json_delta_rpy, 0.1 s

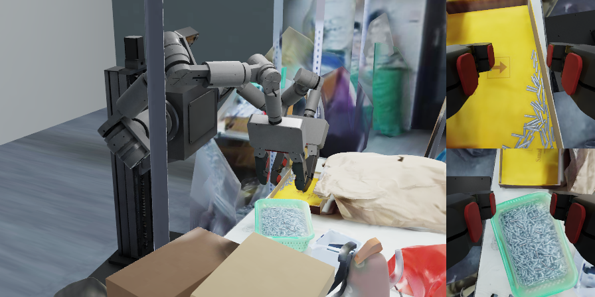R 492 -64 151, 0 45 -89, 100 -1 0, 106. L 462 176 34, -10 -61 -79, -98 21 -4, 106. Base. Head 0 30. Camera 890 -1707 884, -33 88 -34, 94 35 0

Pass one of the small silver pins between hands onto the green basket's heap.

{"left": {"position": {"x": 0.8, "y": -3.4, "z": -0.2}, "rotation": {"roll": -0.6, "pitch": 0.0, "yaw": -0.1}, "grip": 0.99}}
